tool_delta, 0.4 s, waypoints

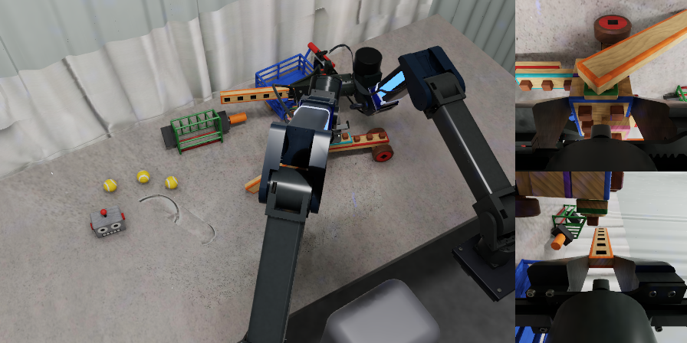R 86 903 908, -99 0 -13, 0 -100 -4, 31. L 103 907 758, -8 86 50, -99 0 -16, 63. Camera 1037, 0 81 59, 100 1 0

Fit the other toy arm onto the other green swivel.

R518490502499503505469 L500500500500500500459
